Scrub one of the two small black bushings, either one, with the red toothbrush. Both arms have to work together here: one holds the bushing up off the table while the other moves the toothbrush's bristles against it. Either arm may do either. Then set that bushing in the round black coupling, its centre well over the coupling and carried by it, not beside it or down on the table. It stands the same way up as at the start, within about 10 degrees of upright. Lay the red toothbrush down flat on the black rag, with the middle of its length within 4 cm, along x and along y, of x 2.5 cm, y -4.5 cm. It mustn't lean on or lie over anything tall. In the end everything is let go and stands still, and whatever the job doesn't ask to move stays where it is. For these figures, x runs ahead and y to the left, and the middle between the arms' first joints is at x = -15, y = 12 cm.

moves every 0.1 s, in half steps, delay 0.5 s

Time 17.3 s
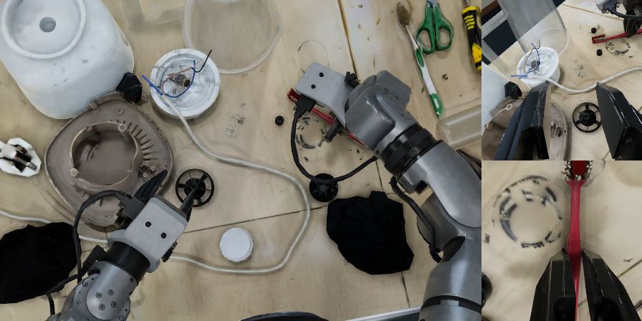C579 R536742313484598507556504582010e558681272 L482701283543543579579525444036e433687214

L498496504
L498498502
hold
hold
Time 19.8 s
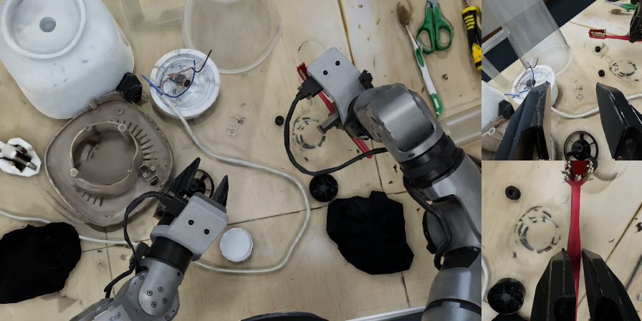C579 R534730313479595525580502560010e561684269 L492703288538530588583530453036e438696224

R479452506517534524490e520512482 L521508507510498503500e514510516
R476458501516532522490 L523504507510498501500
R470462499514532522490 L526502505510498499500
R474458501513532524490 L526506505508498499500
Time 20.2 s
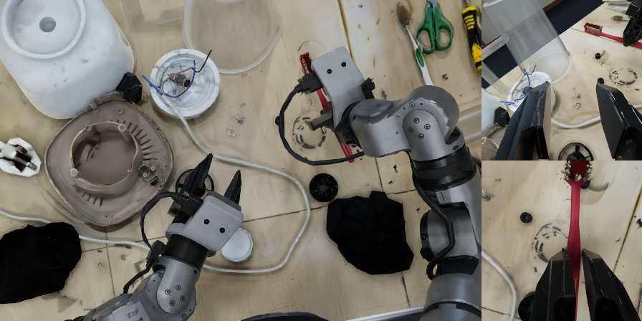C579 R530724313476590538591507541010e562689266 L496704290536525590585532457036e442700227

R487456505516536520490 L524502505510498501500
R491458505516534518490 L524502505510498501500
R491468505513524514490e505506493 L518500502508498501500
R495472506511522511490e511502495 L518498502508498499500
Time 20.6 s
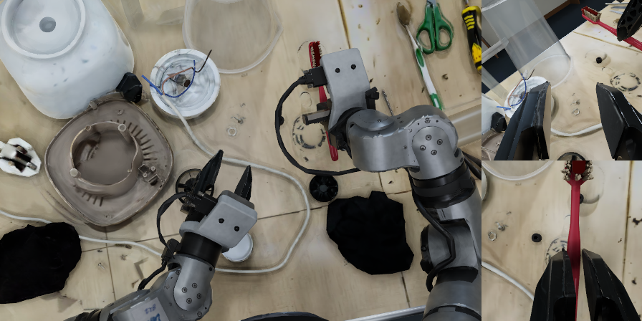C579 R527720313477584549596513524010e561693263 L499705291534522591585534460036e444702229

R490476501511520511504 L518498502508500499500
R480478496510518515490 L520498502508500499500
R488478499511520511500 L518496502508500501500
R490478501509518509490 L518496502508500499500
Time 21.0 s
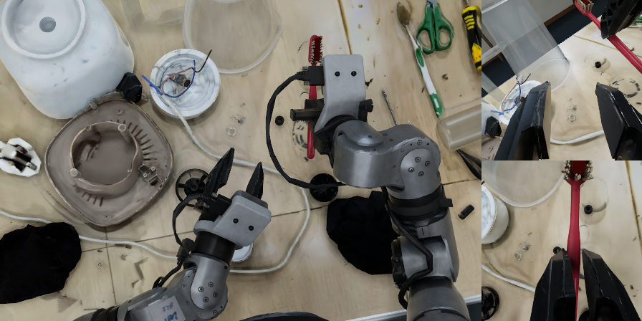C579 R524713314479577560597523504010e555699260 L503707293532518593586535464036e448704230

R490480501509516509490 L516496502506500501500
R490482499507514509490 L516496502506500499500e507500513
R490484499507510507490 L514494500
R490486499505508507504 L512498497
